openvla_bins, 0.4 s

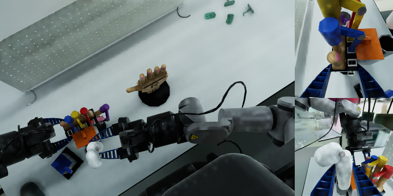R -145 140 793, -96 27 10, -26 -96 12, 36. L -263 104 903, 65 -20 73, 44 89 -15, 54. Camera 1055, 0 -20 -98

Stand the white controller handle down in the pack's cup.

115 134 135 120 124 128 63 128 128 128 128 128 128 113
